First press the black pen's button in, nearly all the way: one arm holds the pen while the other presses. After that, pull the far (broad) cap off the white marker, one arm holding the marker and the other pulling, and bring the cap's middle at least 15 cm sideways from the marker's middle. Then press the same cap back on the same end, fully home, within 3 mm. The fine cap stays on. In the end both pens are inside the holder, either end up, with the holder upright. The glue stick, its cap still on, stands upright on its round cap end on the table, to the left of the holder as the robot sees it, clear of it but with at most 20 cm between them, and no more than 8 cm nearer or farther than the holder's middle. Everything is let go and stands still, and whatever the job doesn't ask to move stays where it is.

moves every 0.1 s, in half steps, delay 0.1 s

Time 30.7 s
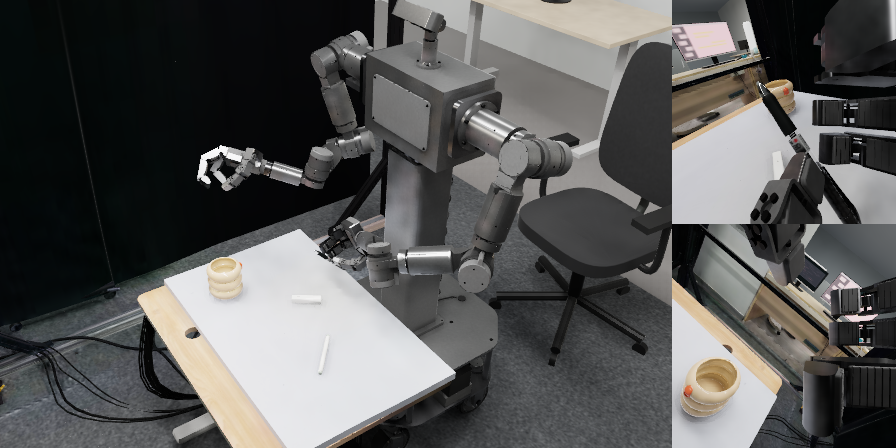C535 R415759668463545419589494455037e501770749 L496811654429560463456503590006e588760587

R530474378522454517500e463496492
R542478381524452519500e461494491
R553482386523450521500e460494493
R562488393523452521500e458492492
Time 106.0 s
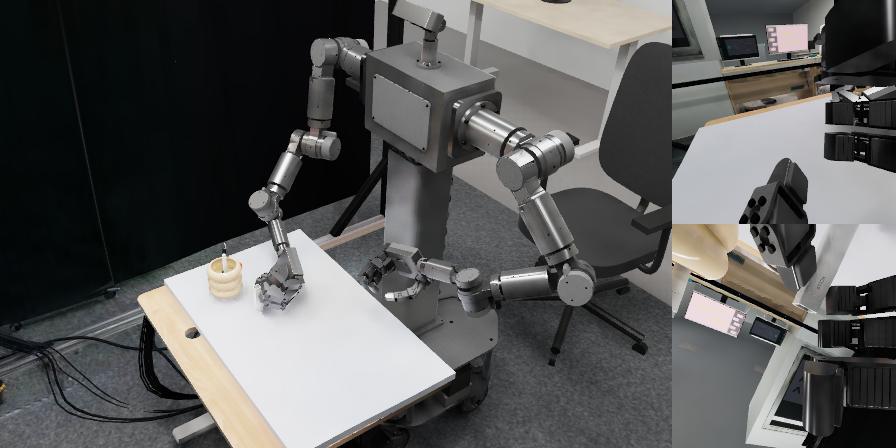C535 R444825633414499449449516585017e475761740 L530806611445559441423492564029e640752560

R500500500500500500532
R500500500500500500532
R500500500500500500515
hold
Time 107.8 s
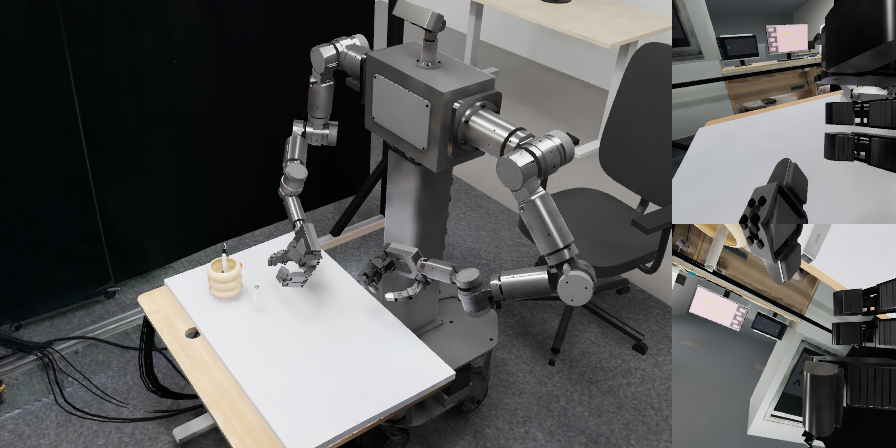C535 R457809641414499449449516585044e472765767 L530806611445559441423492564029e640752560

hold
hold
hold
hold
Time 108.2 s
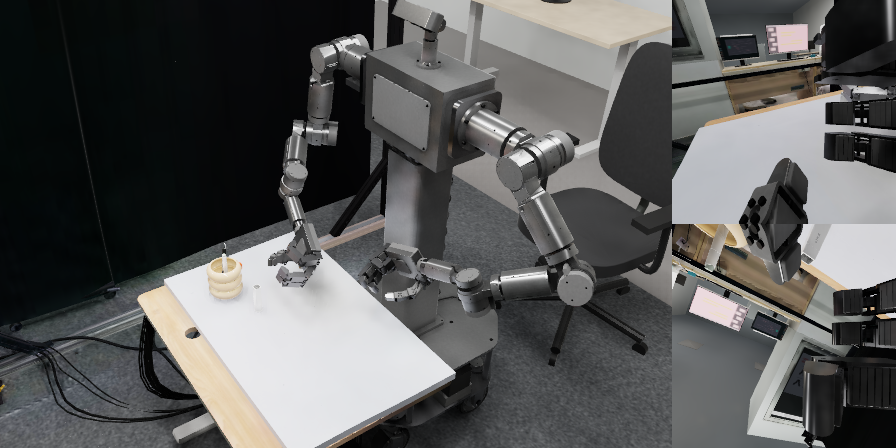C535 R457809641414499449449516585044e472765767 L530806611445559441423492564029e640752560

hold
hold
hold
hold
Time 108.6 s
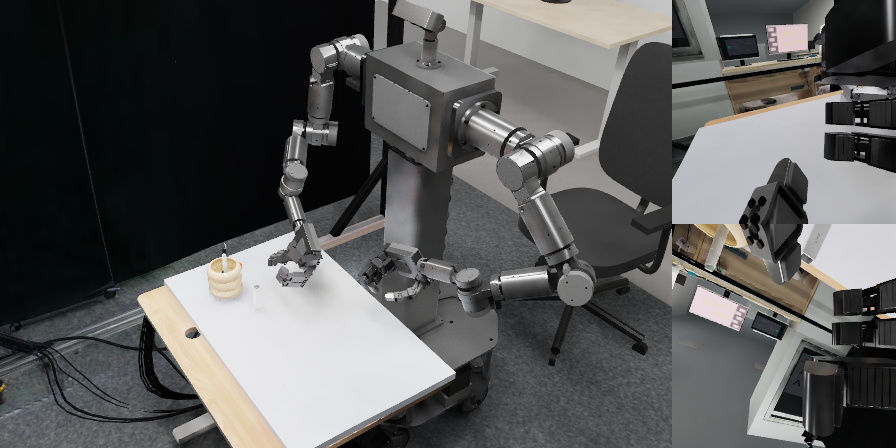C535 R457809641414499449449516585044e472765767 L530806611445559441423492564029e640752560

done
